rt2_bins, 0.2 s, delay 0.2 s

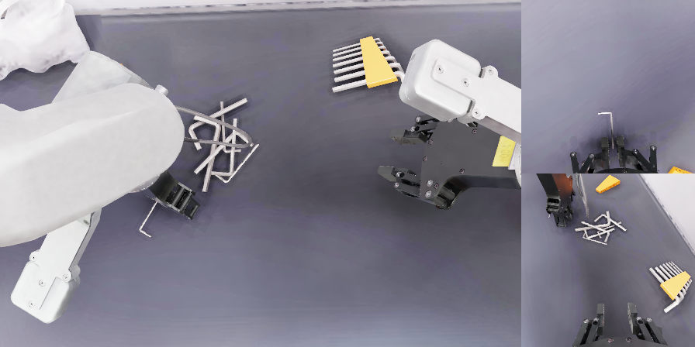R 454 -102 96, 23 62 -75, 93 -36 0, 30. L 441 140 10, 1 0 -100, 51 86 1, 10. Camera 287 4 720, 24 4 -97, -1 -100 -4

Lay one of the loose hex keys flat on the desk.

0 128 128 128 128 128 128 147 128 128 128 128 129 129 255
